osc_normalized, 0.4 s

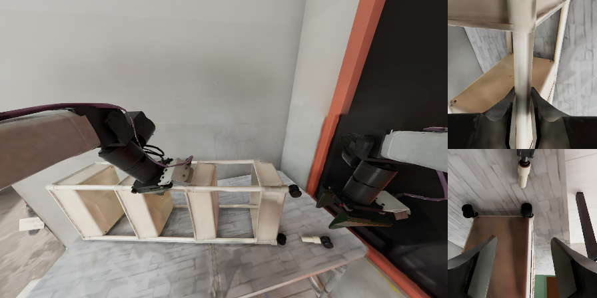R 319 -270 157, 7 9 -99, -100 6 -7, 66. L 307 235 248, 40 -25 -88, -91 -2 -40, 15. Camera 19 11 506, 92 10 -39, 8 -100 -4

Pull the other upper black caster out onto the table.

[0.024, 0.275, 0.395, 0.184, -0.163, 0.078, -0.58, 0.000, 0.000, 0.000, 0.000, 0.000, 0.000, 1.00]
